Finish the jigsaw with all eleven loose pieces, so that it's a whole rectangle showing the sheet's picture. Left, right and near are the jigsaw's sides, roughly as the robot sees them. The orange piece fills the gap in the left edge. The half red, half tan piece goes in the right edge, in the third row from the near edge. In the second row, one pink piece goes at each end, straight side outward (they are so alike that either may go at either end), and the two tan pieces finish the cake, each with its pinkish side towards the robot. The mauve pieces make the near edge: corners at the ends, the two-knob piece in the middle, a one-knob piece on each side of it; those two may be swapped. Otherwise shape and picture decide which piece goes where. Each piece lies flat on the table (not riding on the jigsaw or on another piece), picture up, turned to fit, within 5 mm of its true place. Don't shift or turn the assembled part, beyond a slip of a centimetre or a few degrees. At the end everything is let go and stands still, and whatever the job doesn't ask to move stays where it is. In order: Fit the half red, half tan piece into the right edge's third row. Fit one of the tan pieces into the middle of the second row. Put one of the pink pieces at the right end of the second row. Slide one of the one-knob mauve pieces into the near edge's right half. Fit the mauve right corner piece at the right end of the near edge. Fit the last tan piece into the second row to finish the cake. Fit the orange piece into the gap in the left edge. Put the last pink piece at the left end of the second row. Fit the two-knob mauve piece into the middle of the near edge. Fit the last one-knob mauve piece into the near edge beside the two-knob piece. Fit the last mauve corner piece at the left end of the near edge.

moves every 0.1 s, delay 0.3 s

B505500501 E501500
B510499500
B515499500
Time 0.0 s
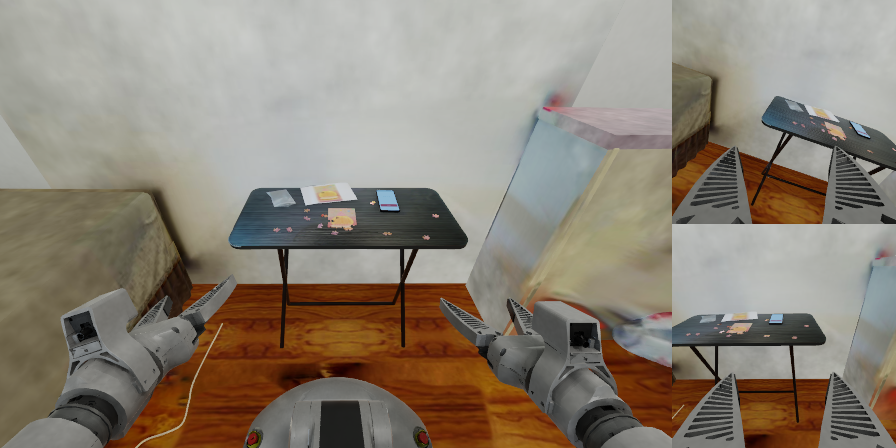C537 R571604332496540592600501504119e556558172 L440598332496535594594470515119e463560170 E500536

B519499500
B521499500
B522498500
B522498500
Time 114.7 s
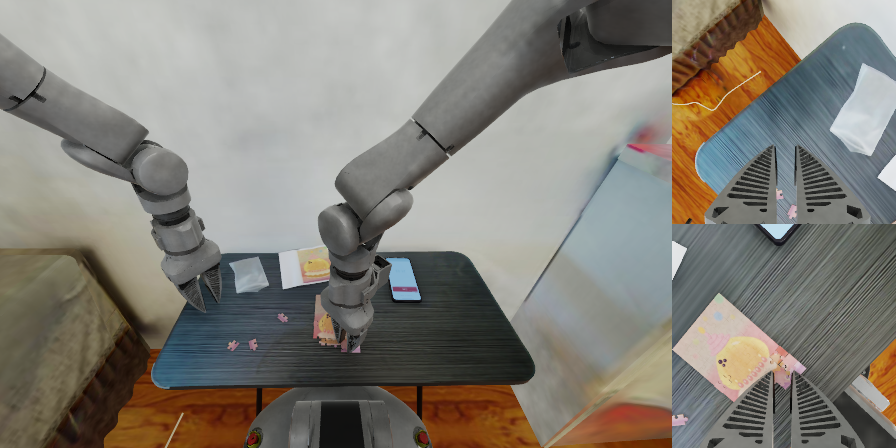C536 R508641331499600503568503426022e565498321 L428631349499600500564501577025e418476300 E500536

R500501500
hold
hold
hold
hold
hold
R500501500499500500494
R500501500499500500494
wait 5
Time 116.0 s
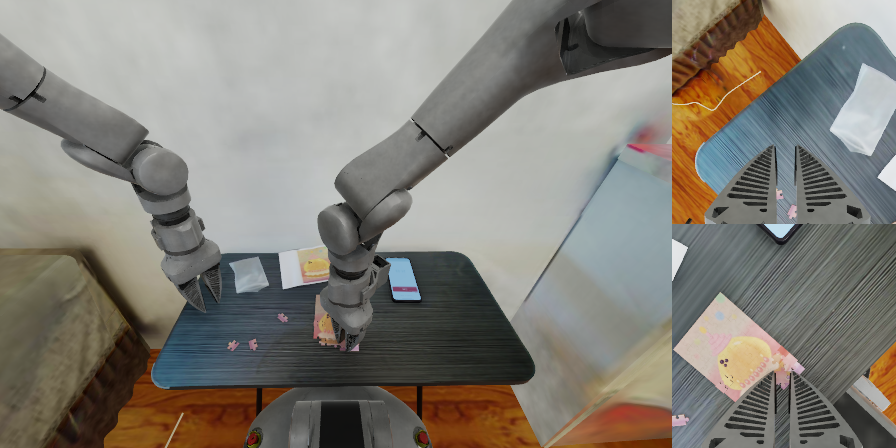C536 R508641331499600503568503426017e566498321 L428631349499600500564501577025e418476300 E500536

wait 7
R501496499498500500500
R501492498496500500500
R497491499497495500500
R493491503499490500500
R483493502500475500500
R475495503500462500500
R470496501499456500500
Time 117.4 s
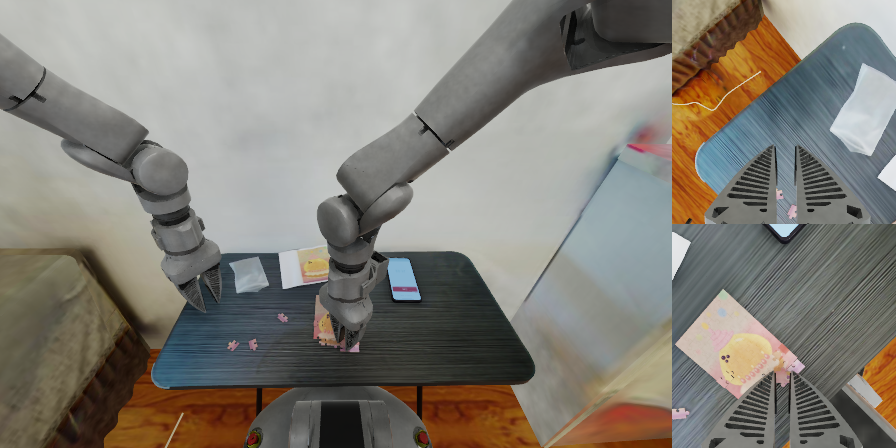C536 R506639331499600499573500431017e565497320 L428631349499600500564501577025e418476300 E500536

R470498501499456499500
R478500499499468499500
R486502497499480499500
R492503498499490500500
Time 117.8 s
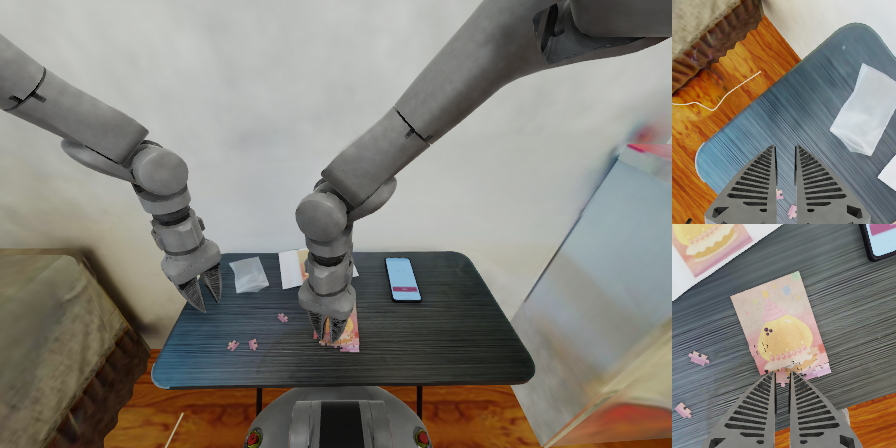C536 R495637334499600500599501484017e559496320 L428631349499600500564501577025e418476300 E500536

R496504497499497500500
R498504498
R499503499
R499502500
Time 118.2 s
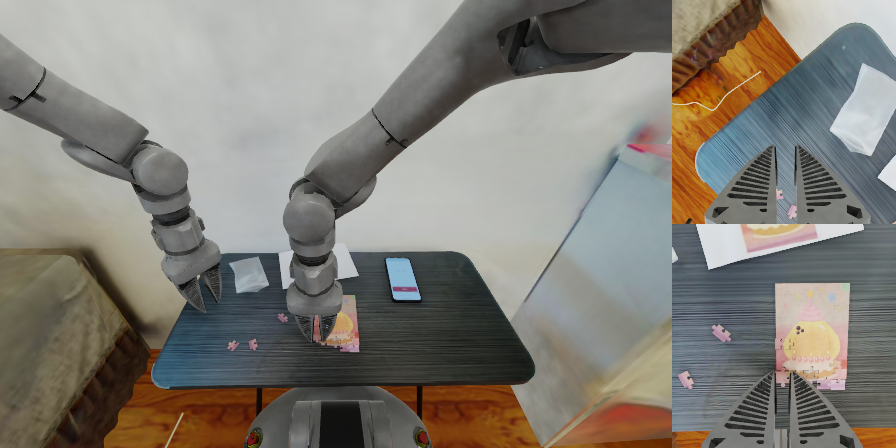C536 R492639333500600499600500501017e555499320 L428631349499600500564501577025e418476300 E500536

R499502501
R500502501e495497499
R500502501e495496498
hold
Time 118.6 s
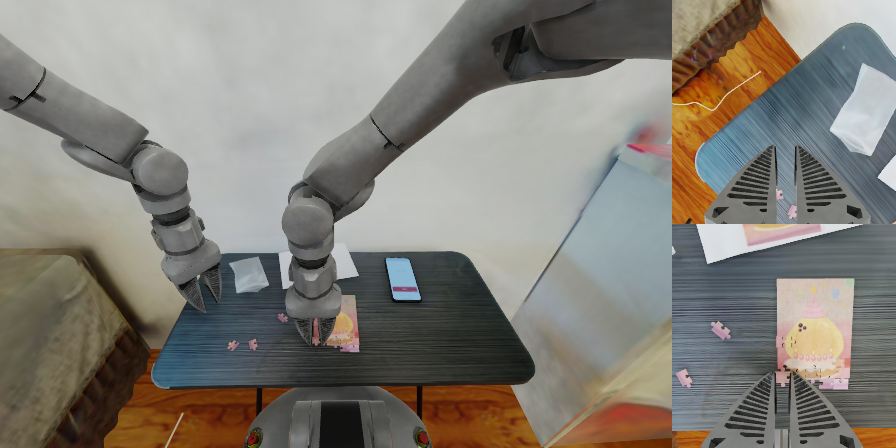C536 R492640333500600499600500501017e554500321 L428631349499600500564501577025e418476300 E500536

hold
hold
hold
hold
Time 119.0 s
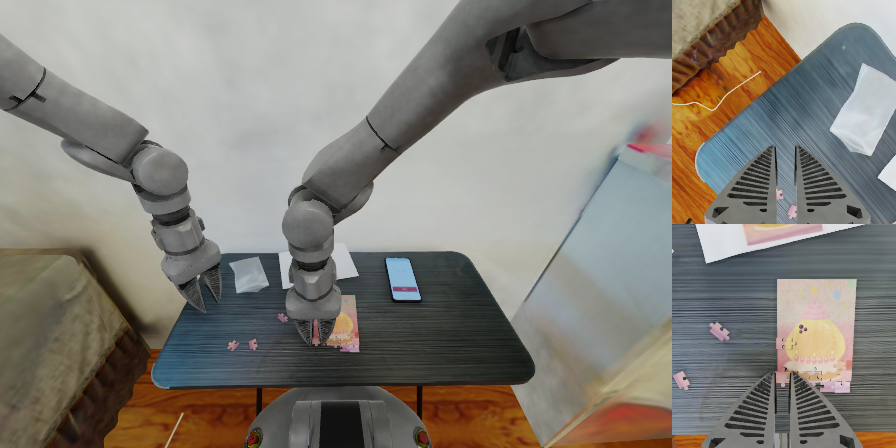C536 R492641333500600499600500502017e553499320 L428631349499600500564501577025e418476300 E500536

hold
hold
R501499499
hold
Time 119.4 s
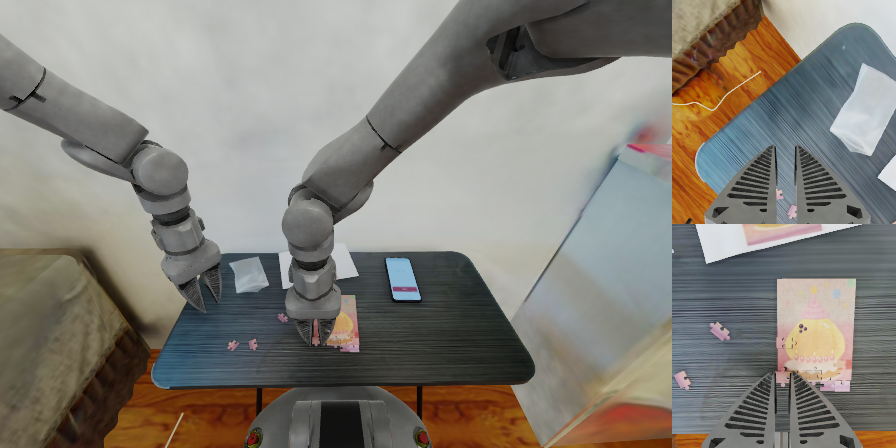C536 R492640333500600499600500501017e553499320 L428631349499600500564501577025e418476300 E500536

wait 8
R500500500500500500515
R500499500500500500515
R500499500500500500509
hold
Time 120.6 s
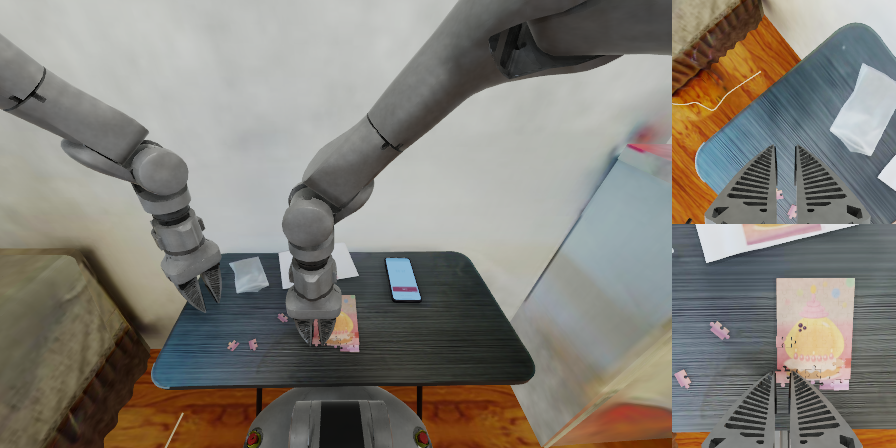C536 R492640333500600499600500501023e554499320 L428631349499600500564501577025e418476300 E500536

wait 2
R500497500 L508500500499501500495
R500495500 L515499500499501500495
R509494500500503500493 L533503499e498506504
R518493499500506500493 L548508498e502510509
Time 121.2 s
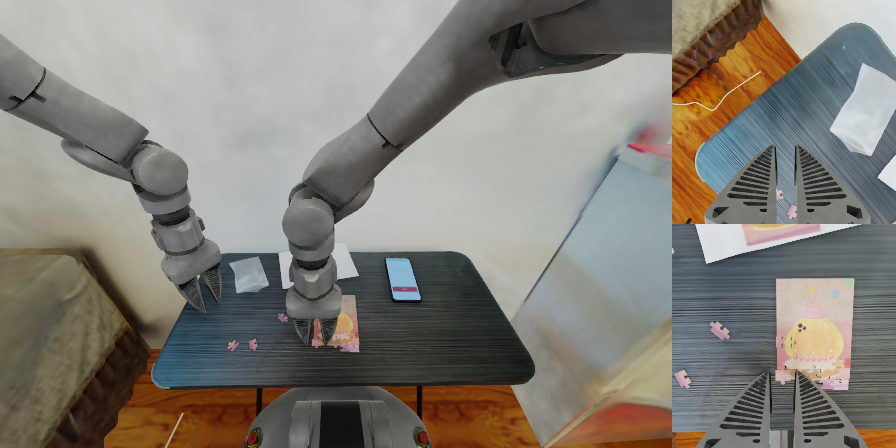C536 R492640333500600499600500501031e554498320 L429631349499600500564501577022e419476301 E500536

R541492502500516500500 L552514495
R560490503500523500500 L551515494
R567488504501526500500 L552515495
R566488503501526501500 L552516495
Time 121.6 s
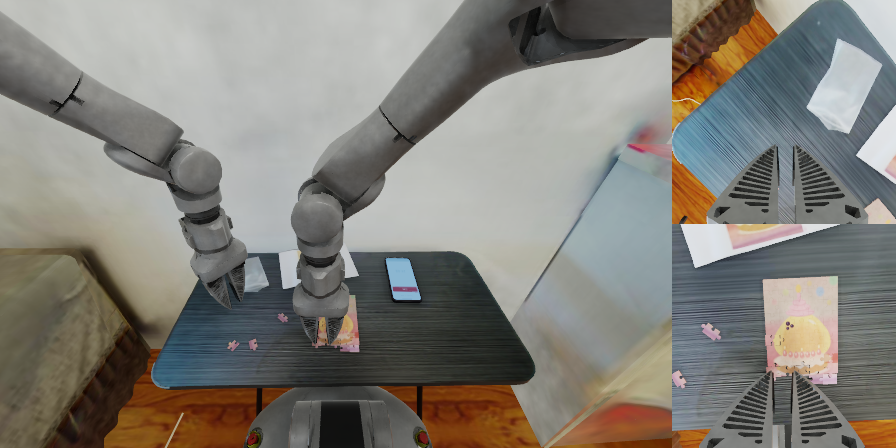C536 R500638332500600498600500490023e561493318 L447632350500600500564500577019e422479304 E500536

R566489503501526501500 L537515496e521513514
R565489503501527500500 L522512498500501500500
R564489504501527500500 L509509498
R564490504501526501500 L503507499
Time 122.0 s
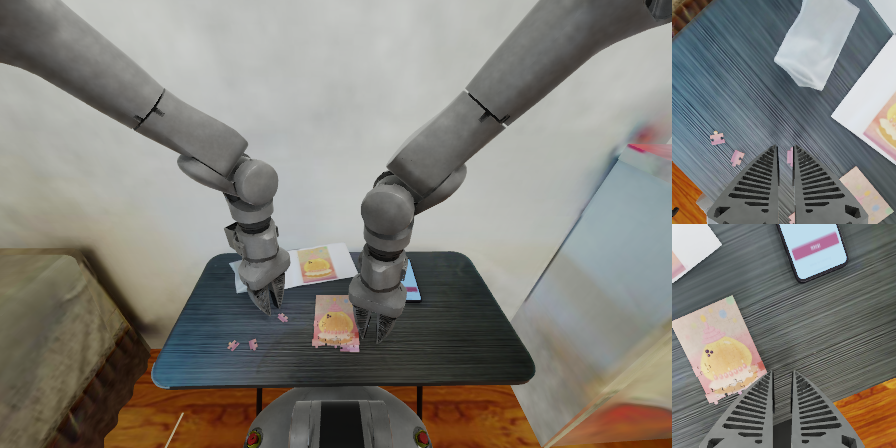C536 R529634332500600498589499455023e579485313 L467637349500600500565500576019e432482311 E500536

R546492504501519501500e544501475 L501505500
R526494504501512501500e533507482 L500504501
R512498502501505500500 L500503501
R505500501 L500503501
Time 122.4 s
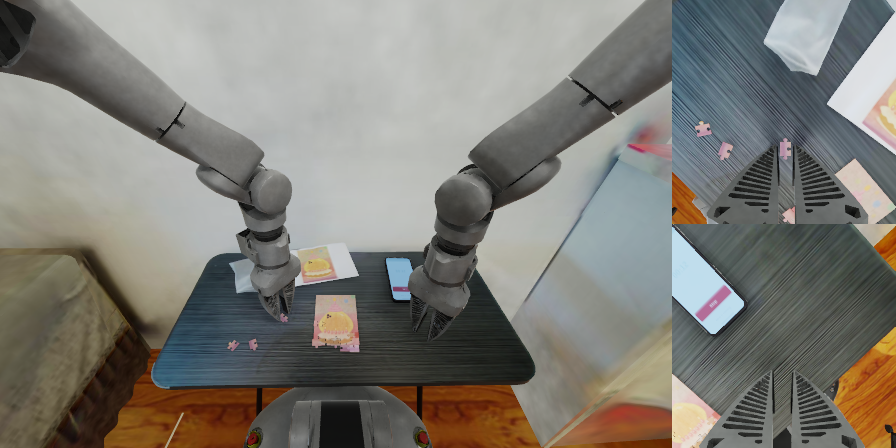C536 R553631333499600499568499427023e595481304 L469640348500600499565500576019e434485313 E500536

L500502502
Re507505498 L500501502
Re507505498
hold
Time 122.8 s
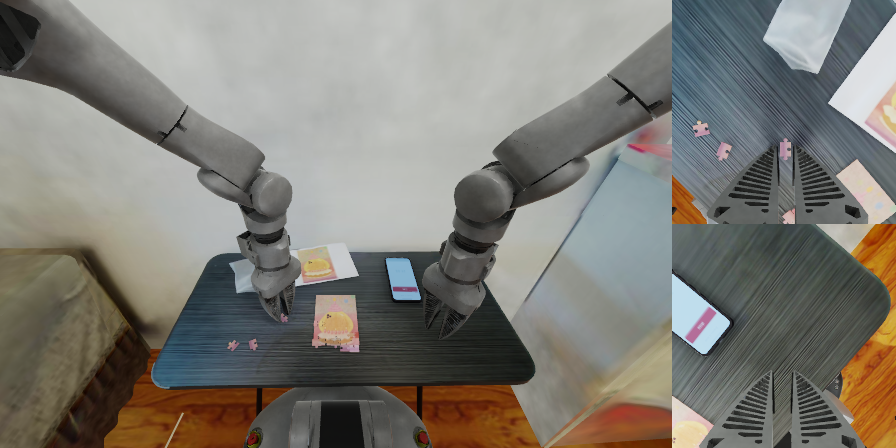C536 R556631333499600499565500424023e602483301 L469641348500600499565500576019e434486313 E500536

hold
hold
L500501500
L501502500
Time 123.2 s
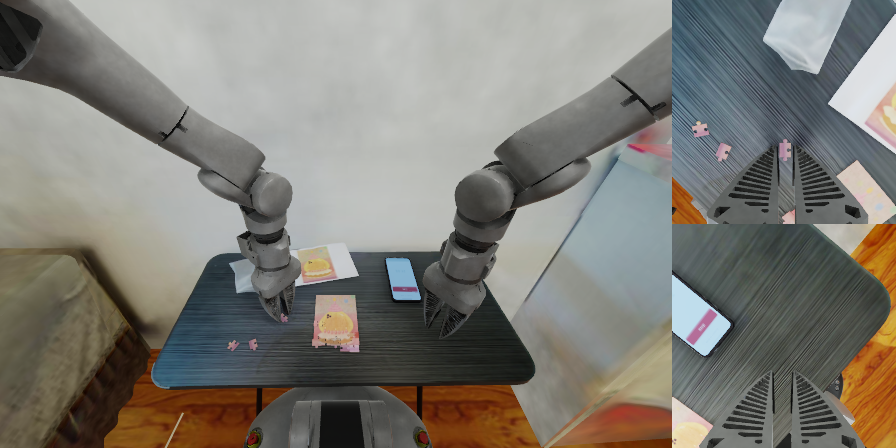C536 R556631333499600500565500424023e603483300 L469641349500600499565500576019e434486313 E500536

L501503499
L501503499
hold
L500501500
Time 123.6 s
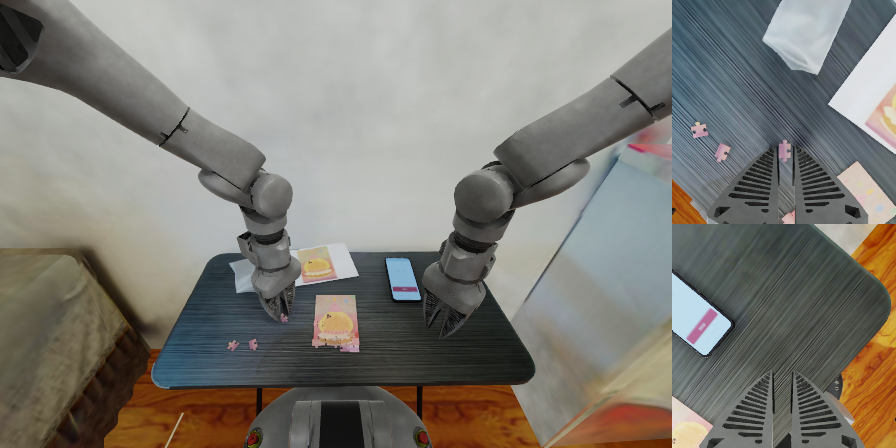C536 R556631333499600500565500424023e603484300 L469641349500600499565500576019e434486313 E500536

L500501501
L500502501
hold
hold
hold
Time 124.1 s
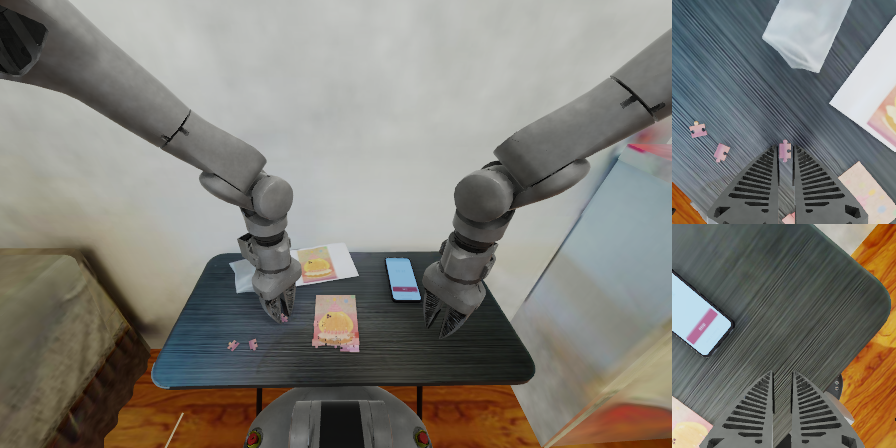C536 R556631333500600500565500424023e603484300 L469642349500600500565500576019e434487314 E500536

hold
hold
hold
L500501500500501500492
L500501500500501500492
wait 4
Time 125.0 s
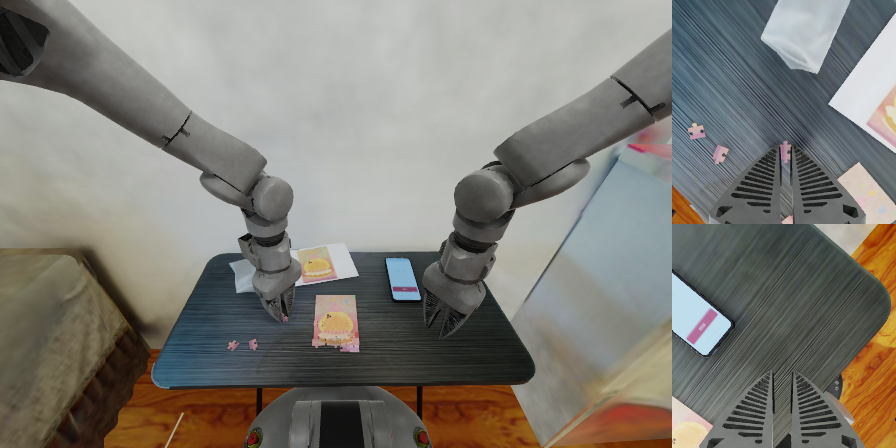C536 R556631334500600500565500424023e603484300 L469642349500600500565500576013e434486314 E500536

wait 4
L500497499
L500493499
L505492496500496500500
L509494493500493500500
L520496486500486501500
L529496480499480501500
L524499479499482501500
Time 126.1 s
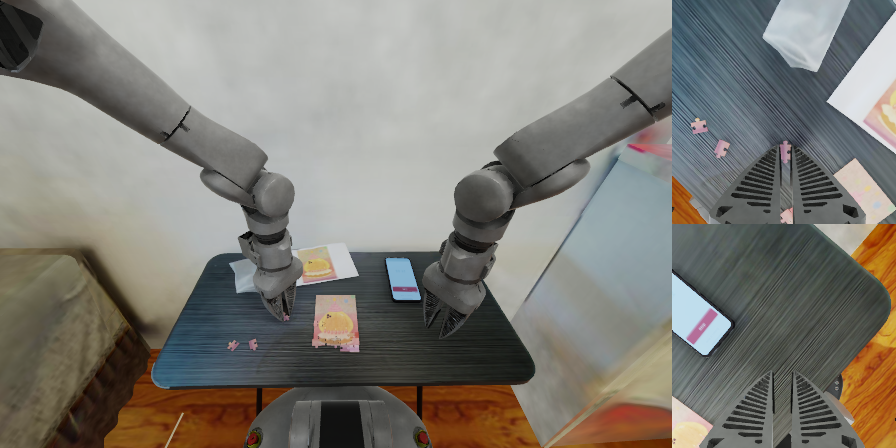C536 R556631334500600500565500424023e603484300 L471640348500600500562500579013e435486313 E500536

L517500483500486501500
L514500485500488501500
L514500486499489501500
L513501486499490501500
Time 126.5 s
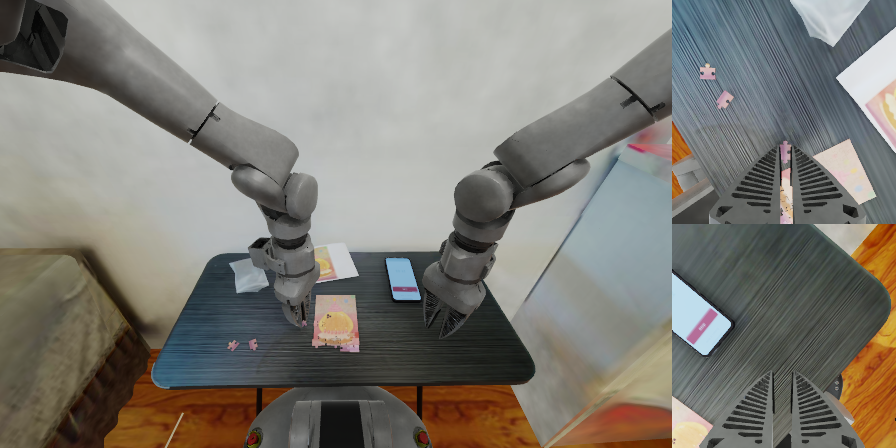C536 R556631334500600500565500424023e603484300 L483638342501600500540499591013e439486314 E500536

L514501488499489501500
L512501489499490501500
L510501490500491501500
L510501490500492501500
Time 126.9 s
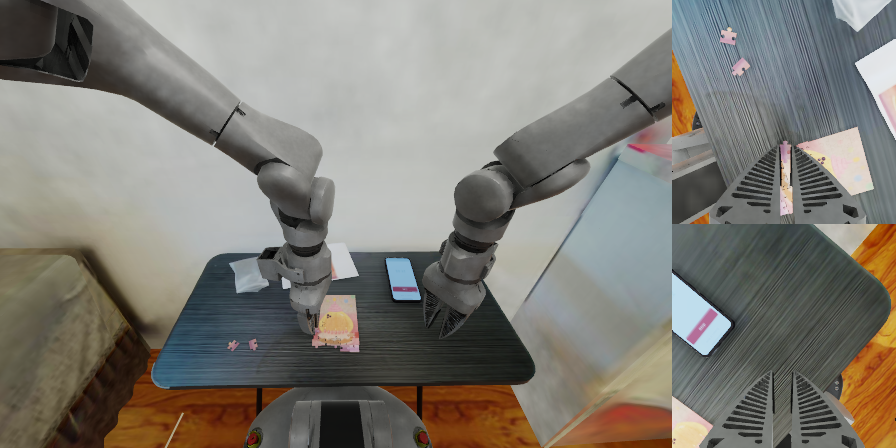C536 R556631334500600500565500424023e603484300 L490638337501600500526500597013e442488315 E500536

L510501491499492501500
L510501491499492500500
L510501491500492500500
L510501490500492501500
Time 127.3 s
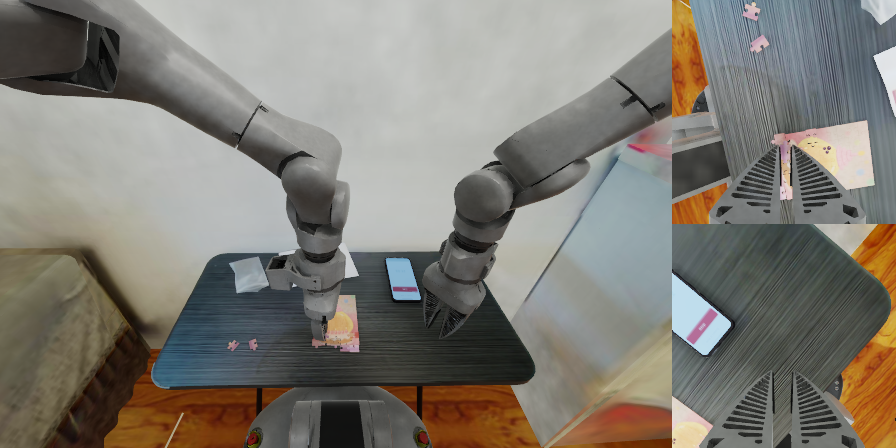C536 R556631334500600500565500424023e603484300 L495638333500600500514500599013e445490317 E500536

L511501490499492501500
L508502493499494500500
L504502496500497500500
L501503497
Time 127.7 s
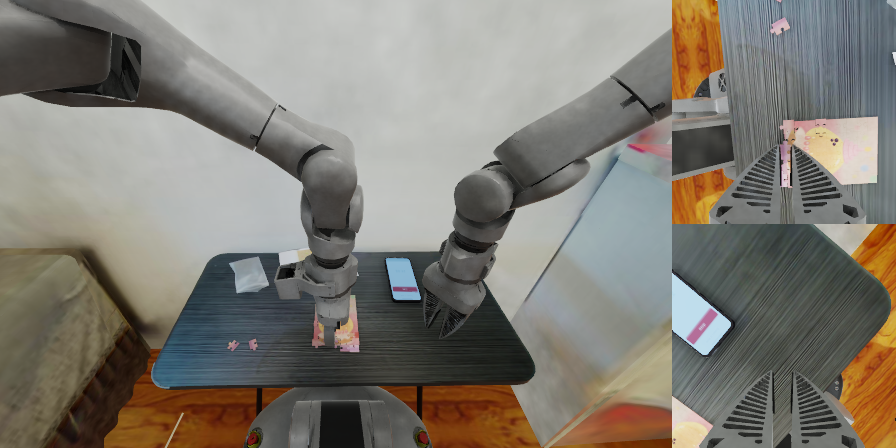C536 R556631334500600500565500424023e603484300 L500638330500600500502500600013e447492318 E500536

L500504497
L500504497
L500504498
L499504498
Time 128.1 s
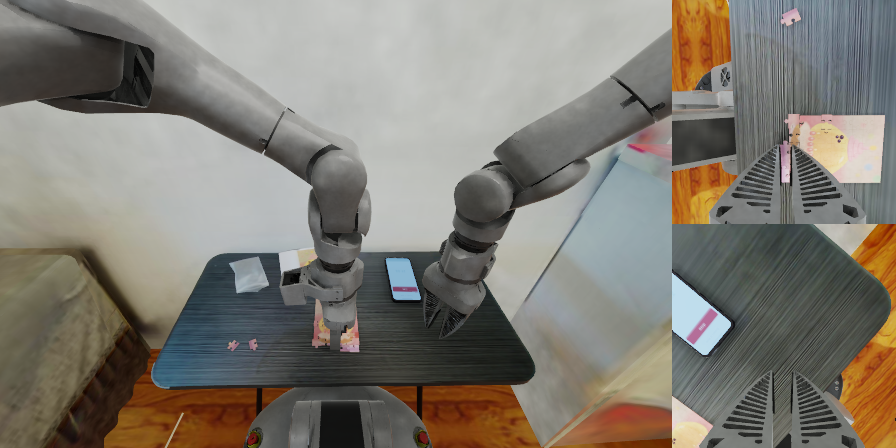C536 R556631334500600500565500424023e603484300 L501639329500600500500500600013e449494318 E500536

L499503498
L499503499e504498499
L499502499
hold
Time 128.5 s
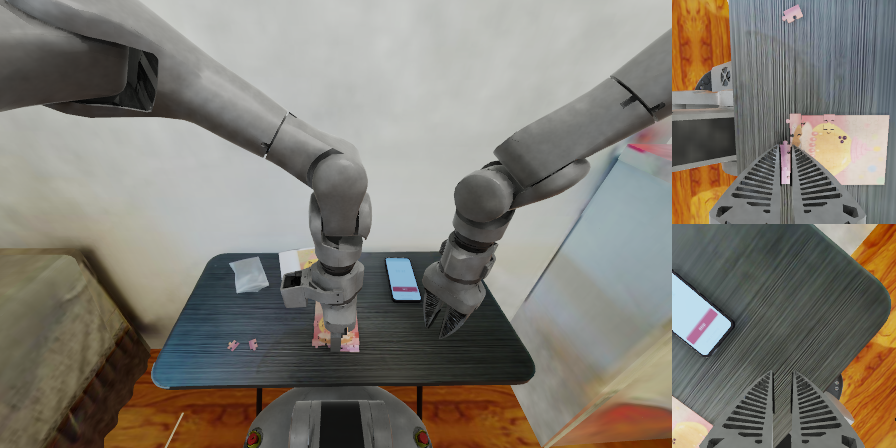C536 R556631334500600500565500424023e603484300 L501640329500600500500500600013e449494319 E500536

hold
hold
hold
hold
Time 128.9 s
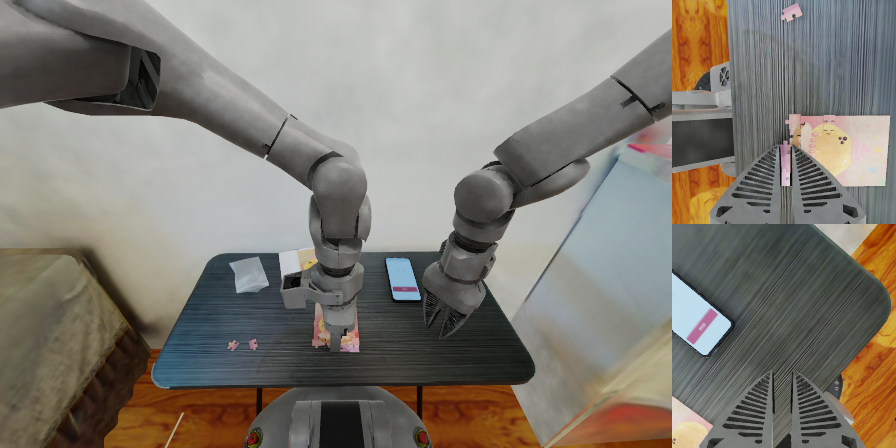C536 R556631334500600500565500424023e603484300 L501641329500600500500500600013e450494318 E500536

hold
L500501499500499500500
L501501499
hold
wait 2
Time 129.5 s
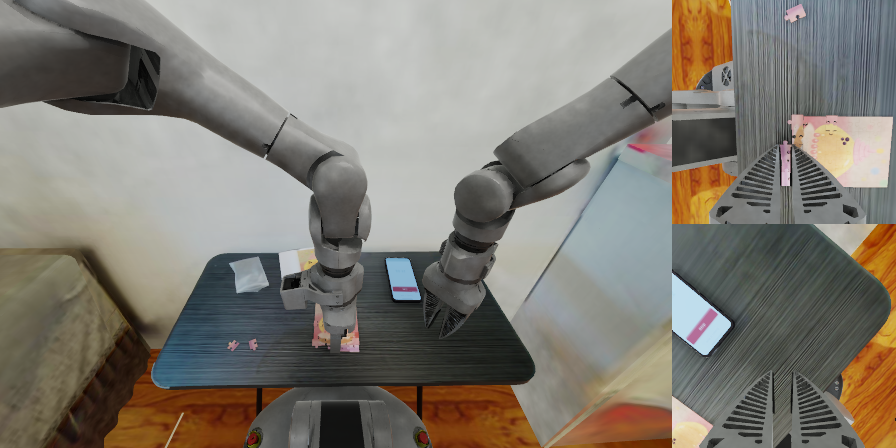C536 R556631334500600500565500424023e603484300 L501641329500600500499500600013e450494318 E500536

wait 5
L500500500500500500520
L500500500500500500520
L500500500500500500511
hold
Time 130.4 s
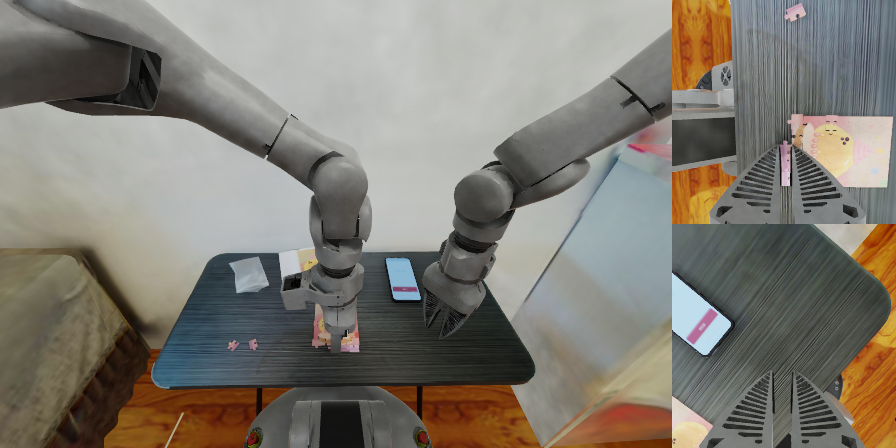C536 R556631334500600500565500424023e603484300 L501641329500600500499500600021e450494318 E500536

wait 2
L500496500
L500493500499499500500
L495489501499493500494
L490487502500487501494
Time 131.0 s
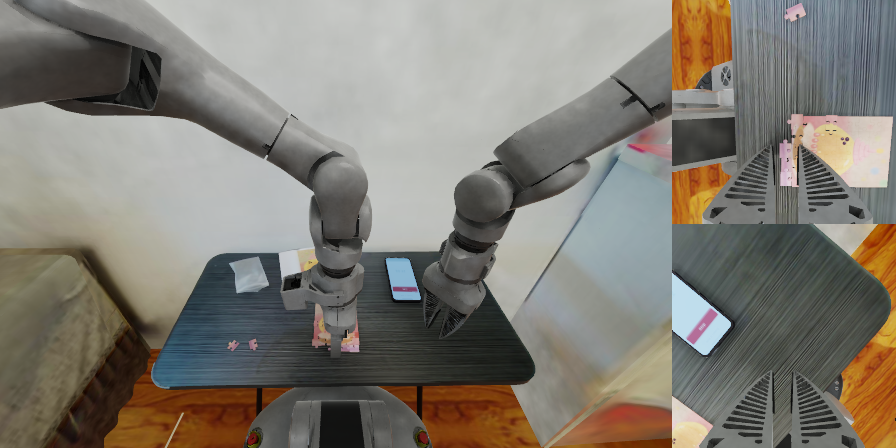C536 R556631334500600500565500424023e603484300 L501641329500600500499500600031e450494318 E500536

L477488505501472501500
L467490505501459500500
L463492508502453500500
L465492508502453500500
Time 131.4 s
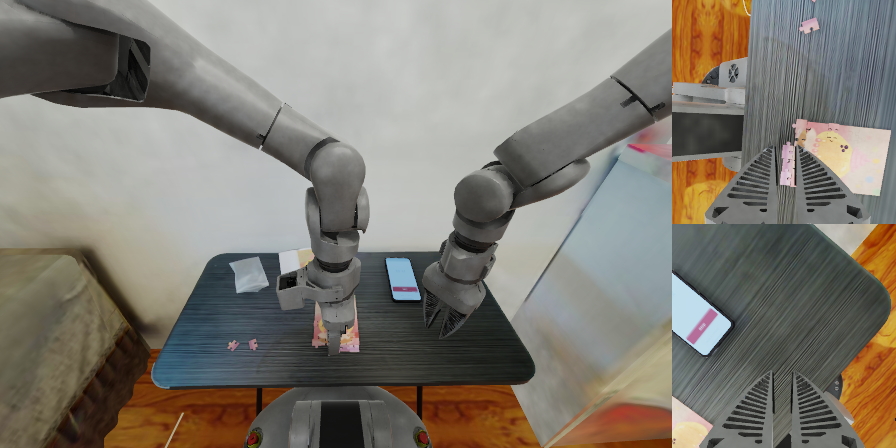C536 R556631334500600500565500424023e603484300 L497637327500600498477502597024e445491317 E500536

L466494508502454499500e453498488
L466495507501454499500e449503486
L465498504500452499500
L465499506501452499500
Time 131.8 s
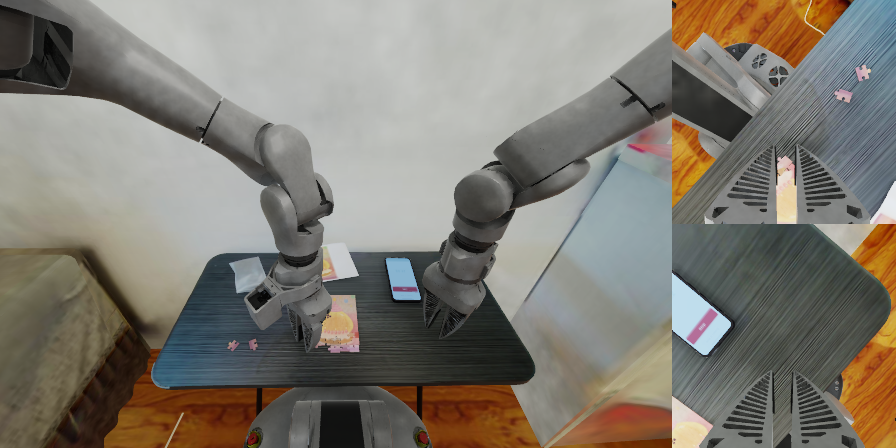C536 R556631334500600500565500424023e603484300 L482635329500600499422500562024e430489313 E500536

L466500506502453500500
L466500505501453500500
L466501504501453499500e456516473
L465502504501453499500e457519471
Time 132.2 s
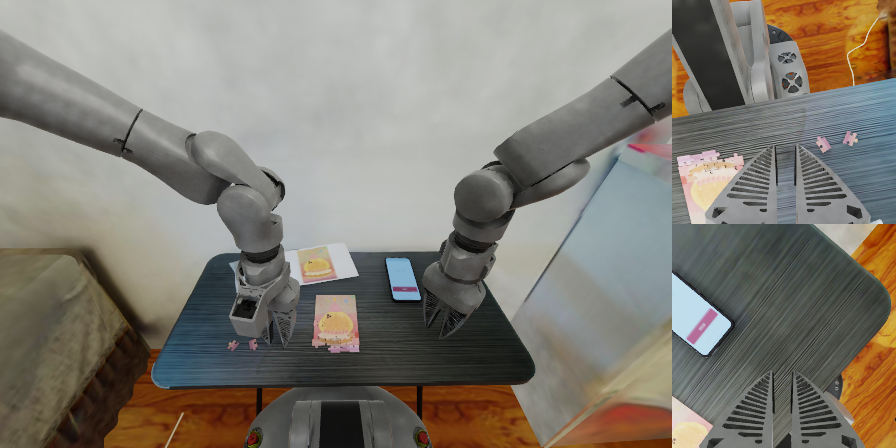C536 R556631334500600500565500424023e603484300 L468635329500600499400500499024e412492306 E500536

L464505501500452499500
L464506501500452500500
L474505502501465500500
L483506502501478500500
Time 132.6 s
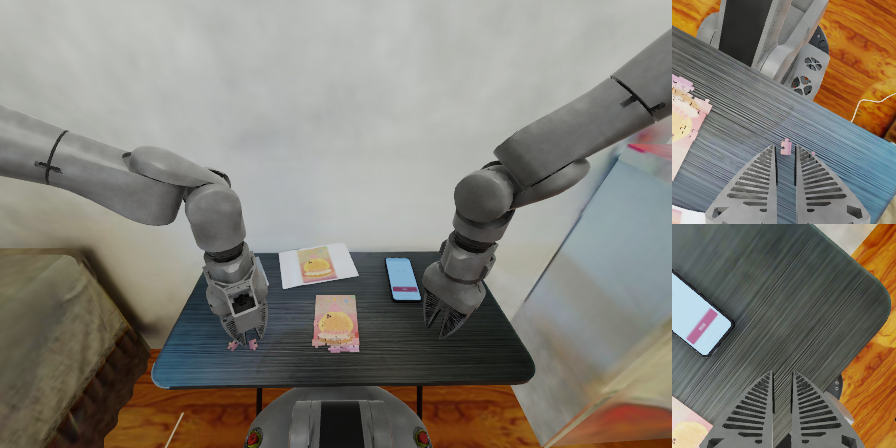C536 R556631334500600500565500424023e603484300 L454636330501600500422500437024e398497297 E500536

L493506500500491500500
L499506500
L501505501
L501504502
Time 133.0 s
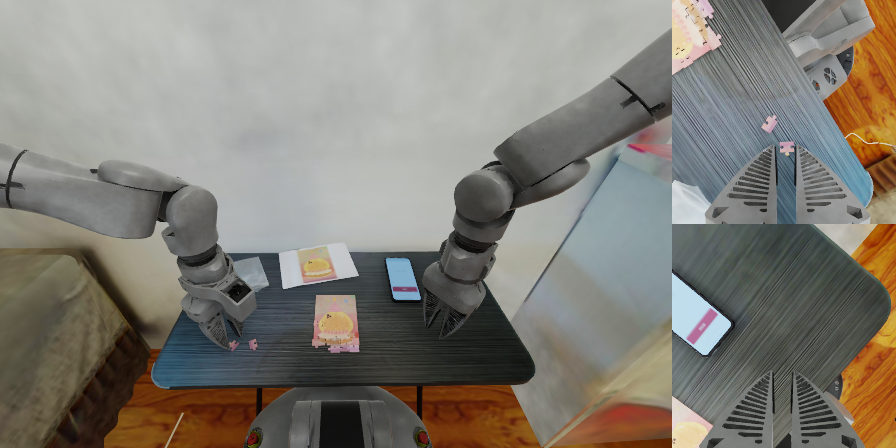C536 R556631334500600500565500424023e603484300 L445639331500600500449500414024e392500292 E500536

L501503502
L501502502
L501500502
L501500503
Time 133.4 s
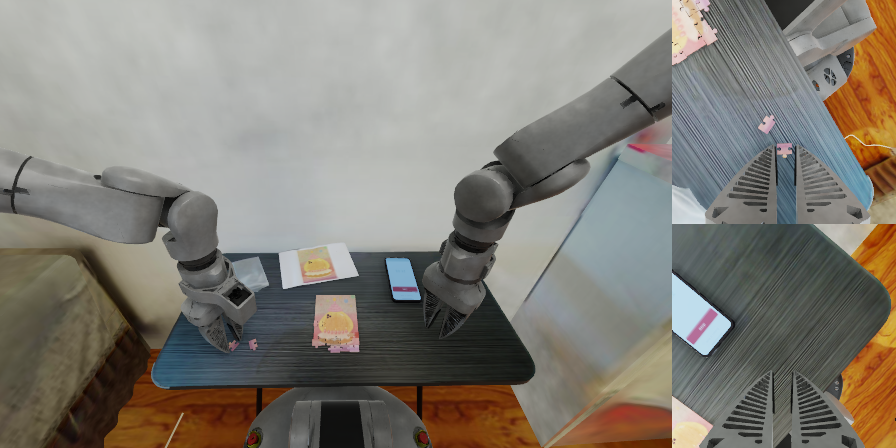C536 R556631334500600500565500424023e603484300 L445641330500600500449500414024e392501292 E500536

L501499503
L501499502
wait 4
L500501501501498500500
L500502501501497500500
L500503499
L500503498
L500503498
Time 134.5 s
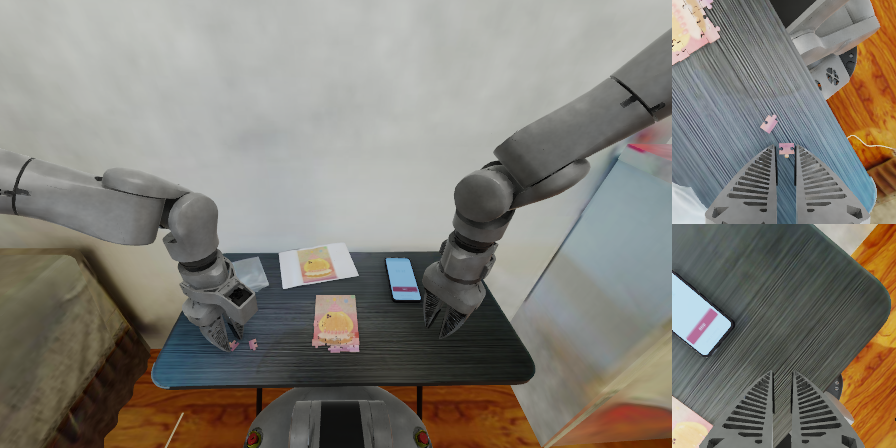C536 R556631334500600500565500424023e603484300 L445641332500600501451501413024e392502292 E500536

L500503498
L500503498
L500502499
L499502499
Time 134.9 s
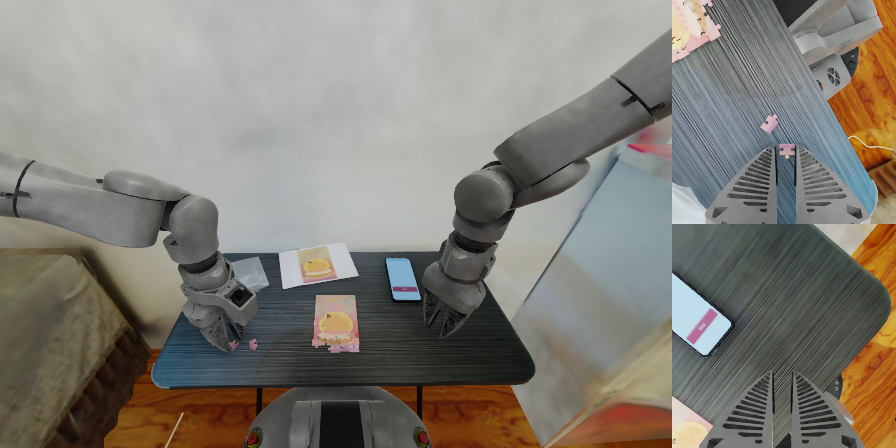C536 R556631334500600500565500424023e603484300 L446642331500600501451501413024e392502293 E500536

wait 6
L500501500
hold
hold
hold
hold
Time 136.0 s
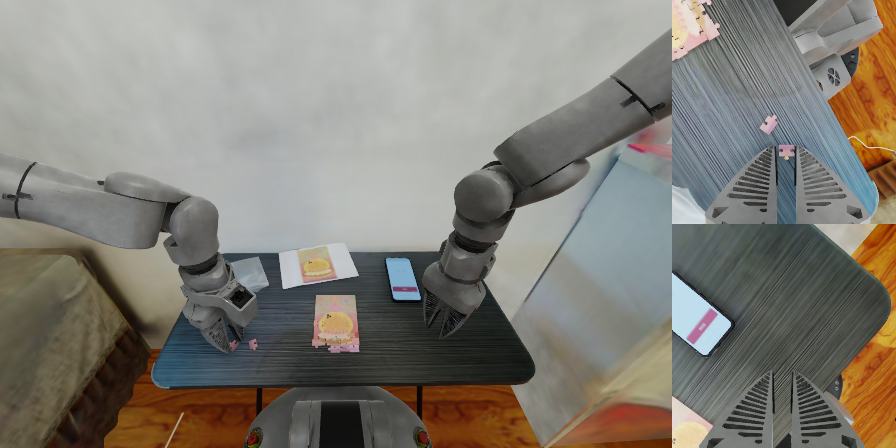C536 R556631334500600500565500424023e603484300 L446642331500600501452501413025e392502293 E500536

hold
L500500500
L500500500500499500492
L500500500500499500492
L501500501500500500495
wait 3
